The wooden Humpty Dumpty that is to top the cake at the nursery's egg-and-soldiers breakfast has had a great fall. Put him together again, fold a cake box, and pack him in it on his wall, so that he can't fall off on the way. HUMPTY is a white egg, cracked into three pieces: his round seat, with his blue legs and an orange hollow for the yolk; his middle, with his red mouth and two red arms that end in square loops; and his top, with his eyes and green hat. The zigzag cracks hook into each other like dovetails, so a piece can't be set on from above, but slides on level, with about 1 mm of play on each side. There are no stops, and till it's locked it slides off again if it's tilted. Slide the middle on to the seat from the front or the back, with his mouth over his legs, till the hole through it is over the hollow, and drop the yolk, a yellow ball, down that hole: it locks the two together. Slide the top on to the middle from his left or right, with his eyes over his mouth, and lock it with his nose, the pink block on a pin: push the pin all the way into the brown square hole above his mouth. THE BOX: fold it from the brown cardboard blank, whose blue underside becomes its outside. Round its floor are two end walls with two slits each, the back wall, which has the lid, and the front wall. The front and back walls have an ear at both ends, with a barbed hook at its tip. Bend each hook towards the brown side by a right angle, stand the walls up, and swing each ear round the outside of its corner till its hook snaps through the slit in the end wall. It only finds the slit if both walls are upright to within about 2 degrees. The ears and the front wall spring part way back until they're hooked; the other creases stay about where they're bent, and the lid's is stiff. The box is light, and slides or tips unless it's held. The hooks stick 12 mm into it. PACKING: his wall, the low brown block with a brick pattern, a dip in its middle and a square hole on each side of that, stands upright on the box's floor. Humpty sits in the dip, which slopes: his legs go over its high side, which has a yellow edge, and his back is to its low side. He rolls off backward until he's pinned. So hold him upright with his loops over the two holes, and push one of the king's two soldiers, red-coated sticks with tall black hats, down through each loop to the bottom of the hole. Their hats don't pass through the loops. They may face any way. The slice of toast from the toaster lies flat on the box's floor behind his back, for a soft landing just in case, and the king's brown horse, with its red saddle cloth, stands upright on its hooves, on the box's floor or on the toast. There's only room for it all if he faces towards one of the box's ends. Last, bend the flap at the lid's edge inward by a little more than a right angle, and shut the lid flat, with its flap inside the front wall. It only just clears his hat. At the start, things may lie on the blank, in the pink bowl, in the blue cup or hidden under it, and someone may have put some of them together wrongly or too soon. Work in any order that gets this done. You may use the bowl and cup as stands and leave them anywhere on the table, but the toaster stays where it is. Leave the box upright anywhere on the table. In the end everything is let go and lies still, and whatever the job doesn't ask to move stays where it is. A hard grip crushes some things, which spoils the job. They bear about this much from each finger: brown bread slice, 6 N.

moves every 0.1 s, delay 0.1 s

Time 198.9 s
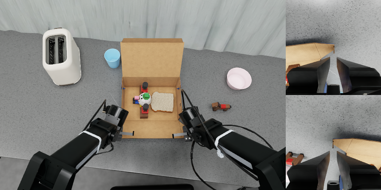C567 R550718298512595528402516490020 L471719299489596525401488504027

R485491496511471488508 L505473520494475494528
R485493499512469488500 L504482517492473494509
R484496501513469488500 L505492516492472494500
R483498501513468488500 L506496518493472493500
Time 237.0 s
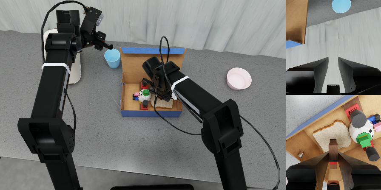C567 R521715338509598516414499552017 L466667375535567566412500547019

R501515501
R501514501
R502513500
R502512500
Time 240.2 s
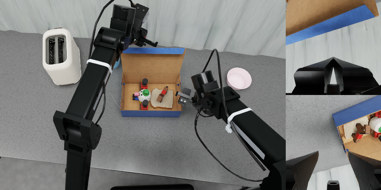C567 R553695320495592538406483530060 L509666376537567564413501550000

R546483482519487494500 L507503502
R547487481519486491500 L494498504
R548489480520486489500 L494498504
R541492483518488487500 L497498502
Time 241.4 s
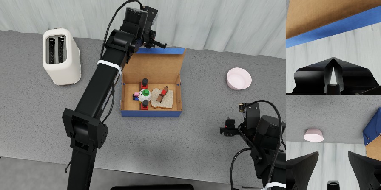C567 R586692304502572569400500502060 L511667377536567565412500548000

R498494503503499500500
R499494503
R500496502
R500498501
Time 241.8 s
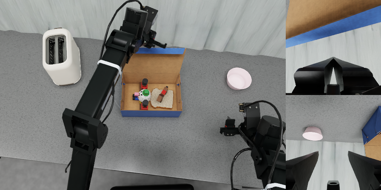C567 R585691305501571570400500501060 L511667377536567565412500548000

R500498501
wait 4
L500510500
L500521500
L500525501
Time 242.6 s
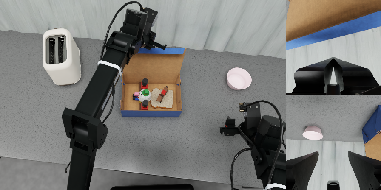C567 R585690305501570571400500501060 L511671376536567565412500548000

L500522502
L500509502
hold
L499501487501500499500
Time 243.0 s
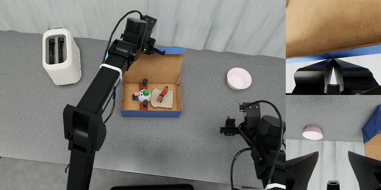C567 R585690305501570571400500501060 L511678377536566566412500548000

L499502474502500499500
L499503467502501499500
L501506466502501498500
L501510466502501498500
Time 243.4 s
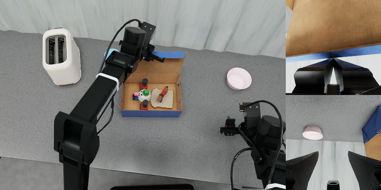C567 R585690305501570571400500501060 L510676367537561570412499547000

L501513466502501498500
L501517466502501498500
L501519466501501498500
L499524468500501498500
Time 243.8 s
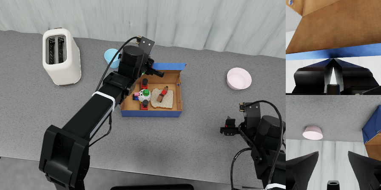C567 R585690305501570571400500501060 L510677357539555574412499547000

L497528469500501499500
L493532472
L490536473497501501500
L489538471495500502500
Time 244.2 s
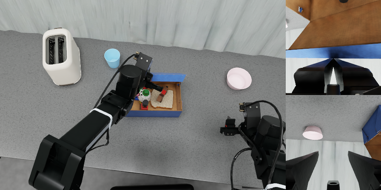C567 R585690305501570571400500501060 L510682346544547577413501549000

L489538470495499504500
L489538471495498505500
L490535474496497504500
L491529479497497503500
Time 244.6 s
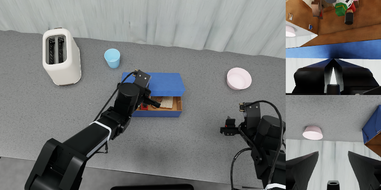C567 R585690305501570571400500501060 L508694335543550575413502549000

L494524482498498502500
L496519486498499502500
L498516488497500502500
L499513492497501502500
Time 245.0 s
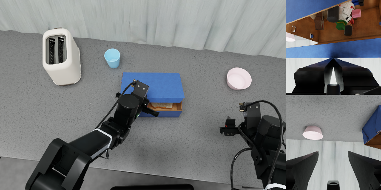C567 R585690305501570571400500501060 L507699331541550576412501547000

L499512493496501502500
L499511494496501502500
L499511494496501502500
L499511494496501502500
L498511494496500502500
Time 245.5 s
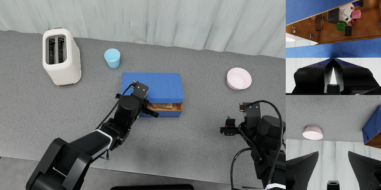C567 R585690305501570571400500501060 L507699331541549576412501547000

L499509495497500502500
L499506496
L499503498
L499502499
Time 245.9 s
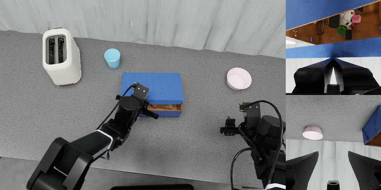C567 R585690305501570571400500501060 L507701330541552575412500548000

hold
hold
hold
hold
L500503499
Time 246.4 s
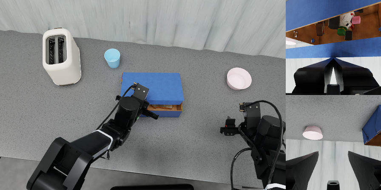C567 R585690305501570571400500501060 L507701330541552575412500548000

L500506498
L500507498
L500506499
L501506499
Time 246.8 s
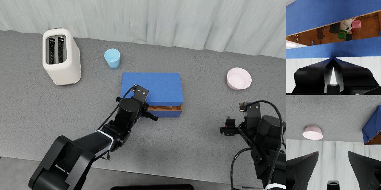C567 R585690305501570571400500501060 L507704329541553574412500548000

L501504499
L500503500
L500504500
L501506499
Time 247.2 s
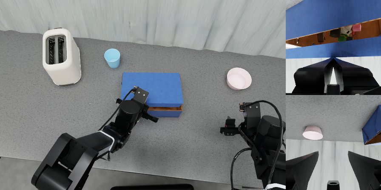C567 R585690305501570571400500501060 L507707328541553574412501548000

L501506499
L501506499
L501504500
L501505500
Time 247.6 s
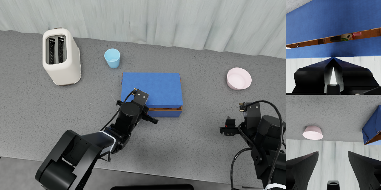C567 R585690305501570571400500501060 L507709327541553574412500548000

L501506500
L501506500
L501506500
L501506500
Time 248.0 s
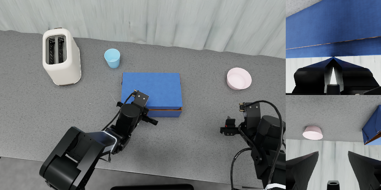C567 R585690305501570571400500501060 L507712327541553574412500548000

L501504501
L501504501
L501505501
L501505501
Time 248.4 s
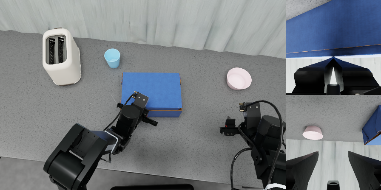C567 R585690305501570571400500501060 L507715327541553574412500548000

L501505501
L501506500
L501504500
L500503500
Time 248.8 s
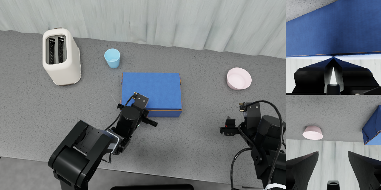C567 R585690305501570571400500501060 L507716327541551575412500548000

L500503500
L500503500
L499503499
L499503499
L499503499
L499503499
L499502499
L492481499
L485460498498499501500
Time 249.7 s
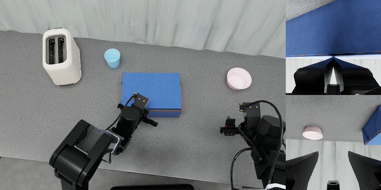C567 R585690305501570571400500501060 L506716326541554574412501548000

L467459495498494500540
L455467492499491499540
L447479487497488500540
L447479488498488500529
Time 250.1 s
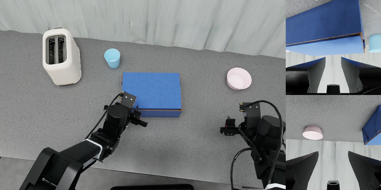C567 R585690305501570571400500501060 L489706321531560573408501538044

L447478489499488500516
L447479489499488500505
L447479488499488500500
L447479488499489501500
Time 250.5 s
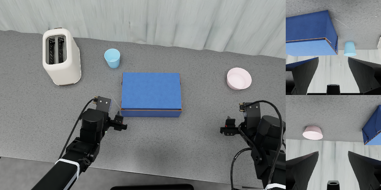C567 R585690305501570571400500501060 L467701314517566573402503520059

L446479488499490501500
L447479488499490502500
L454478491500491502500
L461479494501493502500
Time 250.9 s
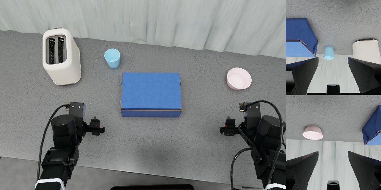C567 R585690305501570571400500501060 L446698306505572570400503504059

L471481498502496502500
L478483500503497502500
L489484504505500502500
L496485507506501502500
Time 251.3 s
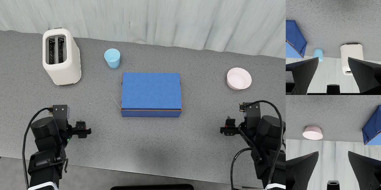C567 R585690305501570571400500501060 L438696303501575567400502498059

L499485509507501502500
L498485510507501502500
L498486510507501502500
L498486510507501502500
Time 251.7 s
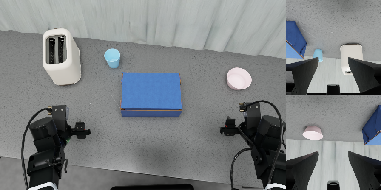C567 R585690305501570571400500501060 L438696303501574567400502499059

L498488508506500501500
L499493505503500501500
L499497502
hold
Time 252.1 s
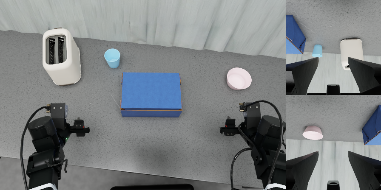C567 R585690305501570571400500501060 L438693305500571570400501499059

hold
hold
hold
hold
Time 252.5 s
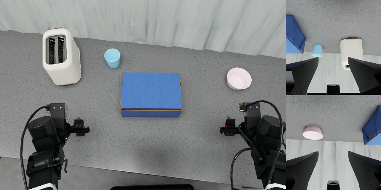C567 R585690305501570571400500501060 L437693305500571571400501499059

hold
hold
hold
hold
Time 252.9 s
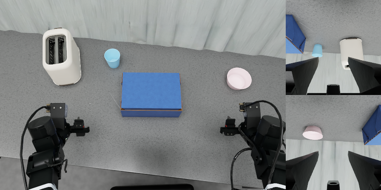C567 R585690305501570571400500501060 L437693305500571571400501499059

hold
hold
hold
hold
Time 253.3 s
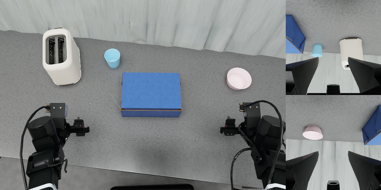C567 R585690305501570571400500501060 L437693305500571571400501499059

done
